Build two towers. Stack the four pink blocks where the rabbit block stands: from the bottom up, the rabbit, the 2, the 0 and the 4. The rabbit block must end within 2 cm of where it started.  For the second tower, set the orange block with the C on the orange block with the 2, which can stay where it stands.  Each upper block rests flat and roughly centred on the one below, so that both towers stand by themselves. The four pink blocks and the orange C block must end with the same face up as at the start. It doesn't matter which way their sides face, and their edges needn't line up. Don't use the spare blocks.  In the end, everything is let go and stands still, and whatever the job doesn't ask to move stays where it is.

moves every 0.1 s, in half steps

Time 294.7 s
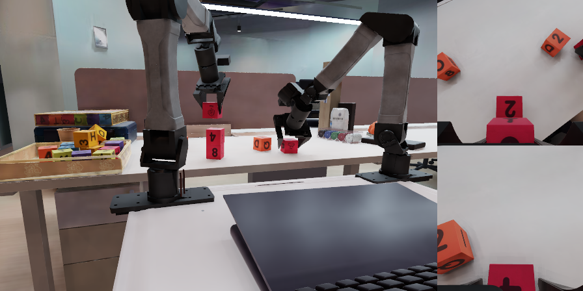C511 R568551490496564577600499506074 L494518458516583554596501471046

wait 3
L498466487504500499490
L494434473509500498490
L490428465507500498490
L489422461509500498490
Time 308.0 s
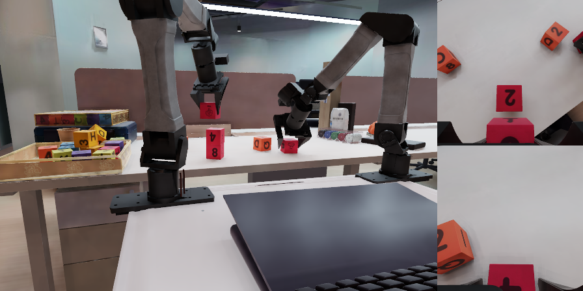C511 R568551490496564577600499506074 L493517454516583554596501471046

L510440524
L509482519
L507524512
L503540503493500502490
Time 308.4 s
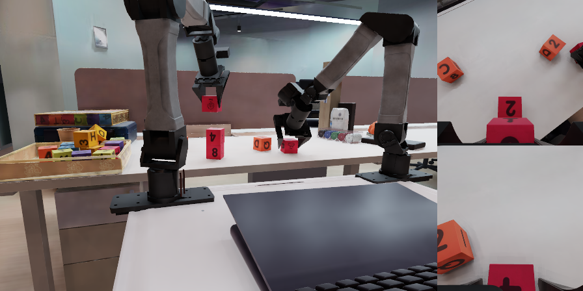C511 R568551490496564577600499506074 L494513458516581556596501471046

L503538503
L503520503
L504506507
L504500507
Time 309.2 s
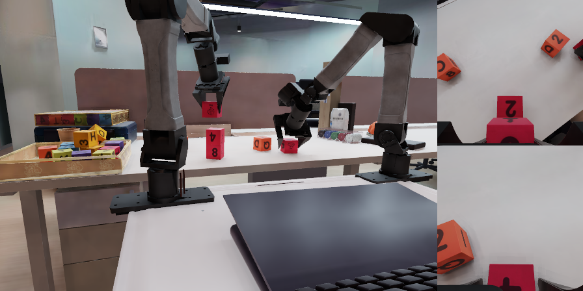C511 R568551490496564577600499506074 L494517458516583554596501471046

hold
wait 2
L498470487504498499490
L494438473509498498490
L489446459504498499490
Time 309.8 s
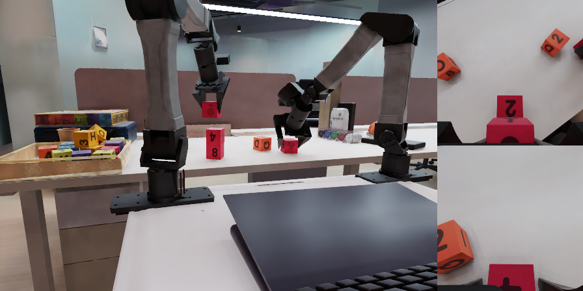C511 R568551490496564577600499506074 L493517457516583554596501471046

L487456446500498500490
L491474462504500499490
L494496477507500498490
L495508482506500500490
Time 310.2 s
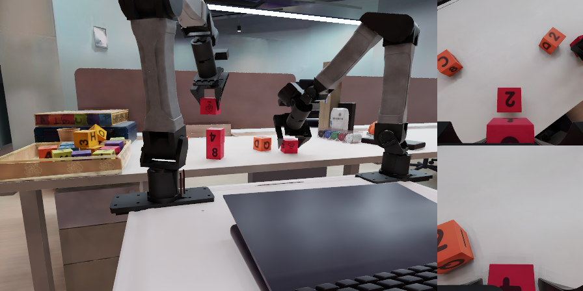C511 R568551490496564577600499506074 L492516453516582554596501471046

L497504491507500498490
L499502502504500499490
L502506507502500501490
L502504507
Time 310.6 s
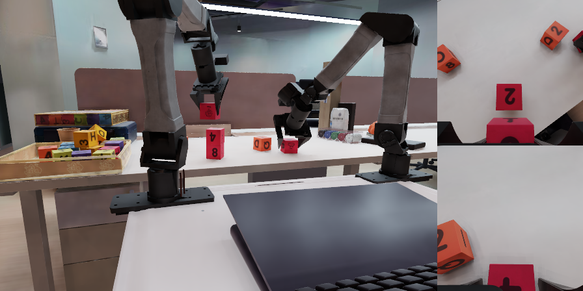C511 R568551490496564577600499506074 L492518452516583554596501471046

L501504502
hold
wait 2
L501480504
L503460511
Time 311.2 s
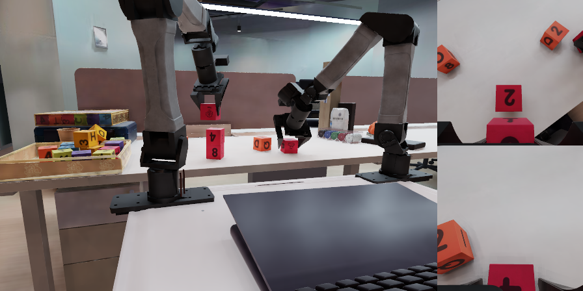C511 R568551490496564577600499506074 L493519453516583553596501470046

L505448518
L506440521
L506476516
L503518511
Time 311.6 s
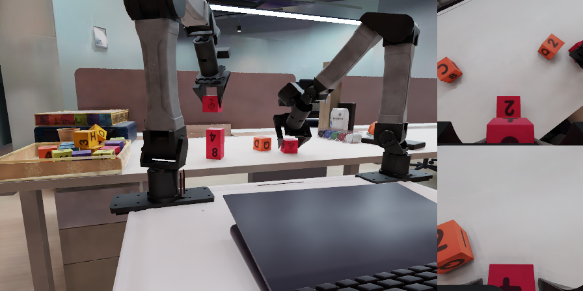C511 R568551490496564577600499506074 L494513457517582555595501470046

L501536504
L499534504
L499518502
L500502506
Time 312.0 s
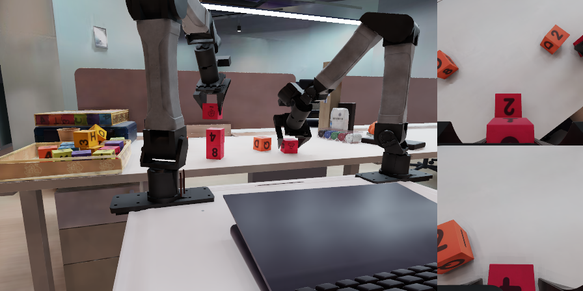C511 R568551490496564577600499506074 L494519457516584552595501470046

L500496506
L501496504
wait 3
L495466488505498497490
L491432474509498497490
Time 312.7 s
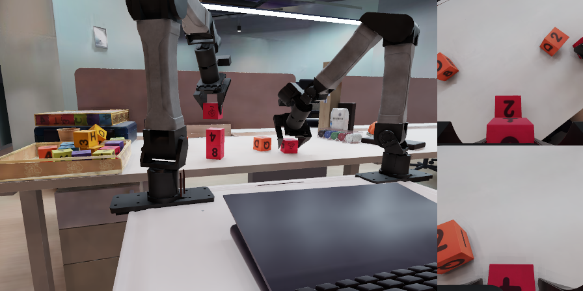C511 R568551490496564577600499506074 L494518458516583553595501470046

L487426467509498497490
L485422460509498497490
L486458469509498498490
L490500476
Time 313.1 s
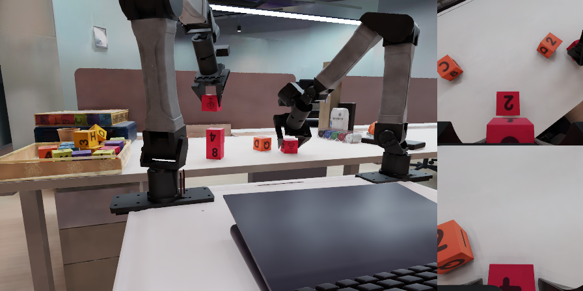C511 R568551490496564577600499506074 L494512454517580557595501470046

L491518481
L490518484502498499490
L494512498501498498490
L498514508498498499490
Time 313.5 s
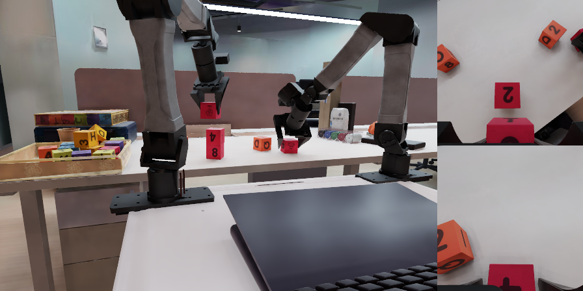C511 R568551490496564577600499506074 L493518451516583554595501470046

L500506508
L498506506
L497502503
L497498503
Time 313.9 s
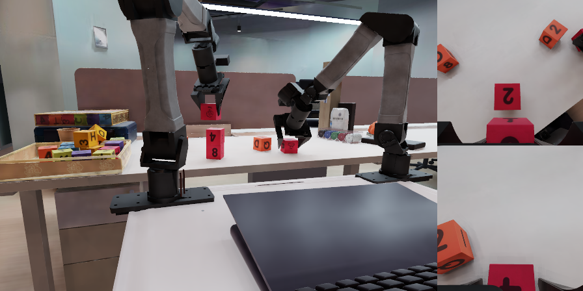C511 R568551490496564577600499506074 L493519452516583553595501470046

L497498503
L497498503
L497498503
L497498503
L497498503
L497498503
L498496501
L499496502
L499496502
L499496502
L502476507
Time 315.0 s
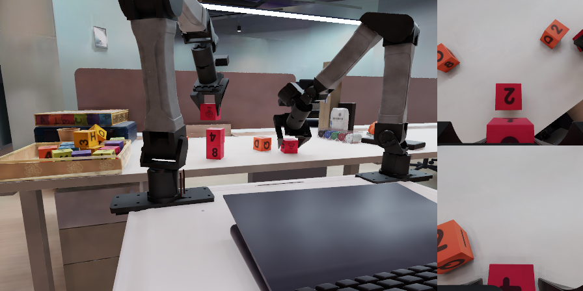C511 R568551490496564577600499506074 L493519452516583553596501470046

L504454514
L506444521
L505448518
L504496507
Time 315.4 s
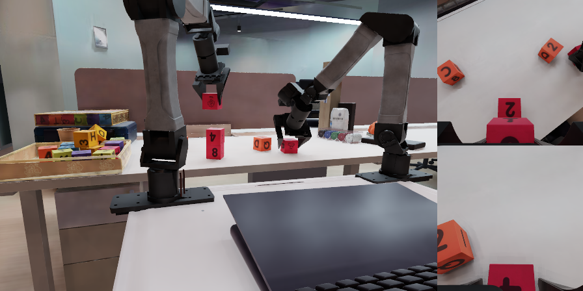C511 R568551490496564577600499506074 L494510459517580557596501471046

L502540501491498503490
L500552494489498503490
L500550494491498502490
L501534496
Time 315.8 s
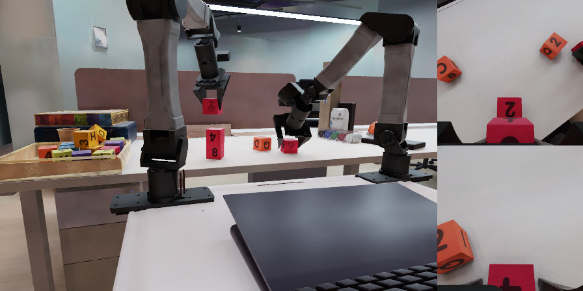C511 R568551490496564577600499506074 L494515459516582554596500471046

L503520497
L503514497
L502514494
L500514492
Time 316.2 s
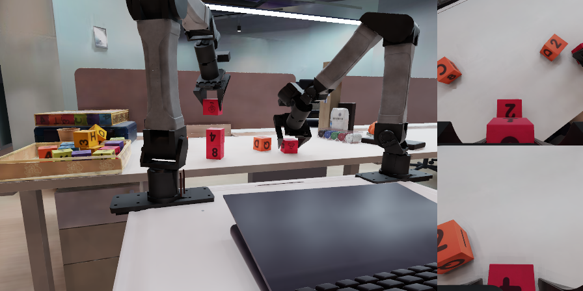C511 R568551490496564577600499506074 L494515459516582555596500471046

L500516492
L500514492
L502508494
hold
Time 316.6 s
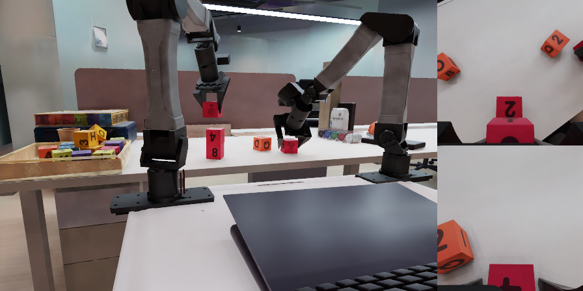C511 R568551490496564577600499506074 L494517458516583554596500472046

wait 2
L496468486504500499490
L492436472509500498490
L490430464509502498490
L488428457509502498490
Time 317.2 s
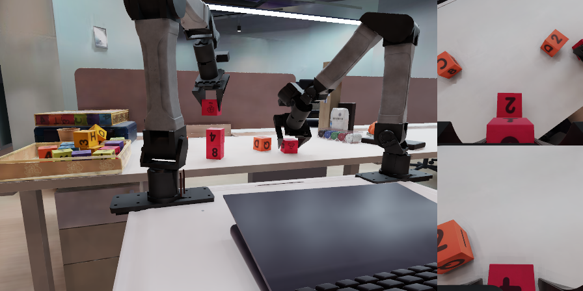C511 R568551490496564577600499506074 L493514456516582554596500472046

L491462466509502498490
L495502475506502500490
L496516480
L496516484502502499490
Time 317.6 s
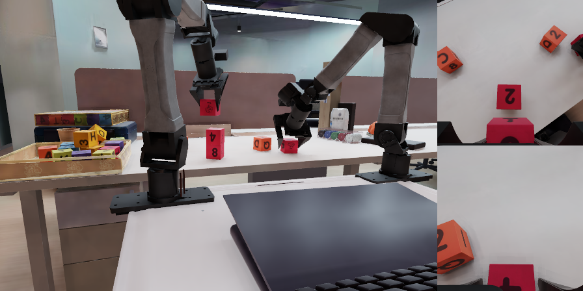C511 R568551490496564577600499506074 L492516451516583554596500472046

L500510500502502499490
L503512509500502500490
L503506509
L504504507
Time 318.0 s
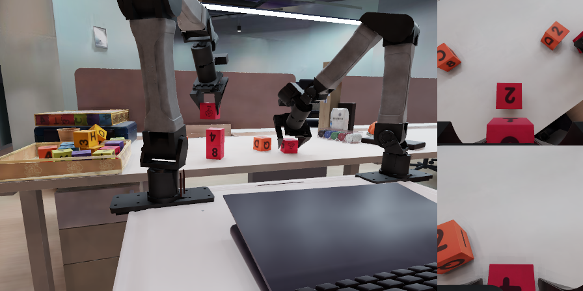C511 R568551490496564577600499506074 L492518452515583554596500472046

L503502503
L503498503
L501498502
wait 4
L504478507
L506458514
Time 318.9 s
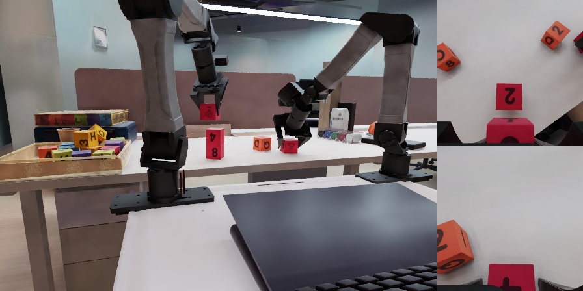C511 R568551490496564577600499506074 L492519452515583553596500472046

L506446523
L506440523
L504482516
L504526507
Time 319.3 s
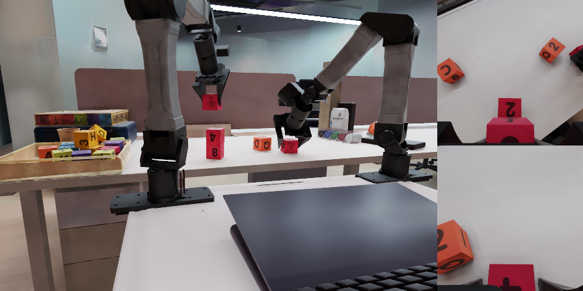C511 R568551490496564577600499506074 L494512458516581556596500472046

L500542500493502502490
L500540500
L500524500
L501508502
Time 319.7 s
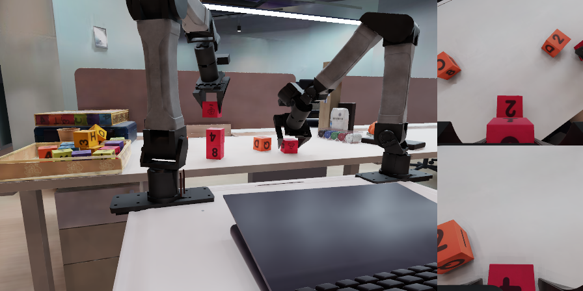C511 R568551490496564577600499506074 L494517458515583554596500472046

hold
hold
L498504499
L499504498
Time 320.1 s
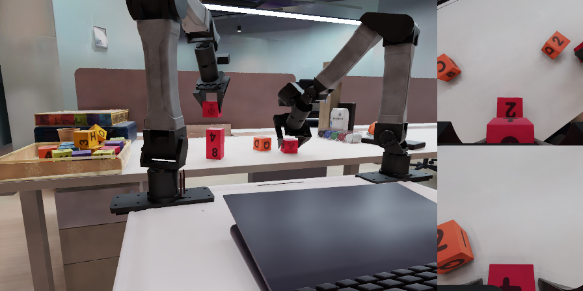C511 R568551490496564577600499506074 L494517459516582554596500472046

L499504498
L499502498
hold
hold
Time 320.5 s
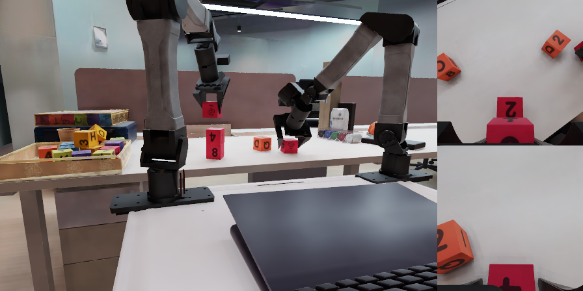C511 R568551490496564577600499506074 L494517458516583554596501471046

hold
L494482477
L490464457
L487458448
L486454442
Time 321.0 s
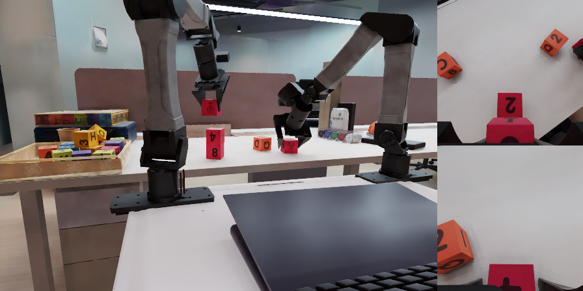C511 R568551490496564577600499506074 L493516456516583554596501471046

L491478460504500499490
L495504475506500500490
L496514484
L497506495507500498490
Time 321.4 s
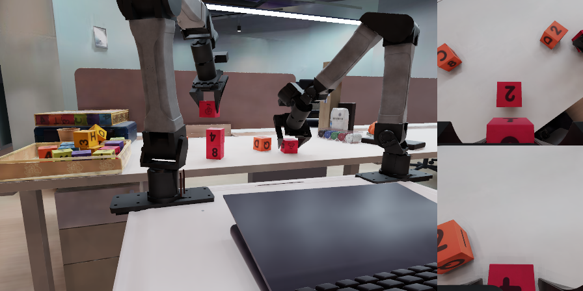C511 R568551490496564577600499506074 L492517451515583554596501471046

L502502507507500498490
L503510511502500499490
L502506509
L500502506
